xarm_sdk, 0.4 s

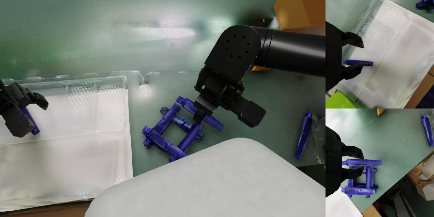R 352 -133 98, 0 1 -100, -73 69 1, 29. L 427 400 74, 0 -1 -100, -52 85 -1, 57. Camera 144 21 869, 30 -4 -95, -13 -99 0
right.set_servo_cartesian([352.1, -132.9, 98.4, 179.5, 0.1, -133.4])
right.set_gripper_position(270)
left.set_servo_cartesian([427.4, 400.5, 74.1, -179.7, -0.1, -148.7])
left.set_gripper_position(528)

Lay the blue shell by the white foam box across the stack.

right.set_servo_cartesian([350.2, -99.5, 102.2, 180.1, 0.3, -134.3])
right.set_gripper_position(0)
left.set_servo_cartesian([442.9, 441.6, 70.7, -179.7, 0.0, -149.8])
left.set_gripper_position(534)
